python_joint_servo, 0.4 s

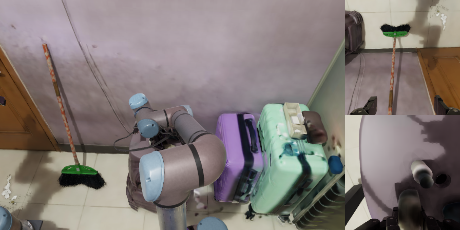R joints 109 -79 110 -111 -106 124, 425 -193 624, -7 -33 -94, 98 -22 0, 33. L joints 71 -127 111 -103 -81 -14, 375 454 953, 52 -2 -85, 2 100 0, 88. Camera -296 -270 1717, 64 3 -77, 5 -100 0
right.servo_j([1.901, -1.375, 1.927, -1.944, -1.858, 2.161])
right.gripper.move(0.033)
left.servo_j([1.240, -2.224, 1.935, -1.805, -1.418, -0.253])
left.gripper.move(0.088)

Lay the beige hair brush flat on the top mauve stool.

right.servo_j([1.901, -1.371, 1.929, -1.949, -1.858, 2.160])
right.gripper.move(0.048)
